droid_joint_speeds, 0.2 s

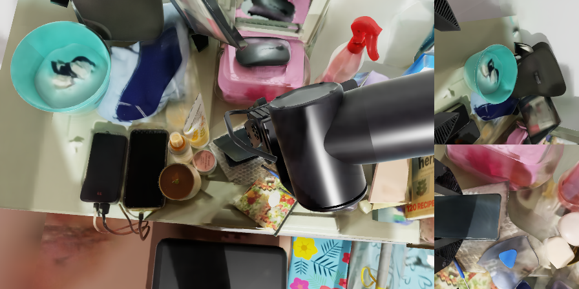R joints 64 -160 -62 -126 120 -60 -20, 366 -41 53, 15 5 -99, -89 -44 -16, 60. L joints 26 25 76 -151 8 73 -86, 268 447 227, 76 -30 -58, -38 -93 0, 103. Camera 177 30 731, 24 2 -97, 9 -100 0

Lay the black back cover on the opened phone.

[-0.01, 0.01, 0.02, 0.00, 0.02, 0.02, -0.01, 0.28, 0.00, 0.00, 0.00, 0.00, 0.00, 0.00, 0.00, 0.00]
